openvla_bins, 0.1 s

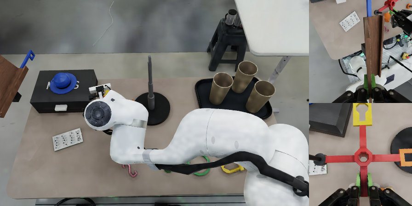R -185 61 940, -11 9 99, 96 -23 13, 15. L -511 -83 665, 40 72 57, 89 -17 -42, 6. Camera 982, -1 -54 -84

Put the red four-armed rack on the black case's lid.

124 132 138 128 127 129 0 128 128 128 128 128 128 0
